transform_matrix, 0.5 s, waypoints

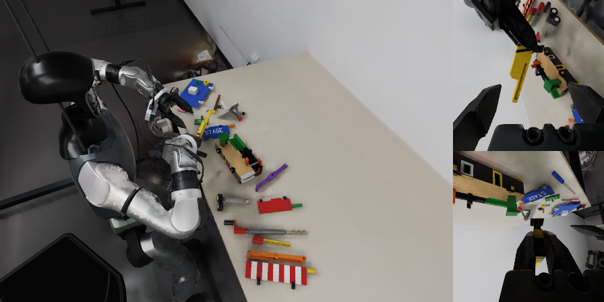R 267 9 162, 51 60 -61, -72 69 8, 10. L 257 87 186, 51 -76 -41, -24 33 -91, 81. Camera 117 -545 792, 26 58 -77, 92 -40 0
right matrix: -0.475 -0.716 0.512 0.267 -0.398 0.694 0.600 0.009 -0.785 0.082 -0.614 0.162; gripper: 0.010
left matrix: -0.825 -0.241 0.511 0.257 -0.564 0.326 -0.758 0.087 0.016 -0.914 -0.405 0.186; gripper: 0.081

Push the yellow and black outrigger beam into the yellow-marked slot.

right matrix: -0.609 -0.387 0.692 0.262 -0.183 0.918 0.351 -0.001 -0.772 0.087 -0.630 0.157; gripper: 0.000
left matrix: -0.607 -0.587 0.536 0.255 -0.762 0.238 -0.602 0.095 0.226 -0.774 -0.591 0.169; gripper: 0.082
